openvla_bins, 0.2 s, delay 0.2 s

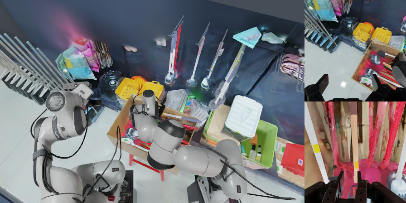R -2 123 1428, 6 50 86, -46 78 -42, 30. L -329 14 981, 1 4 100, 100 -10 -1, 88. Camera 1988, -2 -51 -86

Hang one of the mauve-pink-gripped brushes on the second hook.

136 122 110 134 137 132 86 128 128 128 128 128 128 254
